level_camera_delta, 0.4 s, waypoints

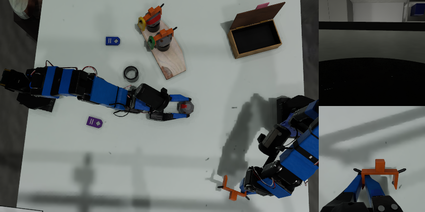R 192 644 -86, -23 93 -30, -93 -11 36, 4. L 67 695 107, 98 16 -15, 15 2 99, 35. Camera 722, 0 99 16, 100 0 0

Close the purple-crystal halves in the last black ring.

R500500500500500500496 L498464503500499501465
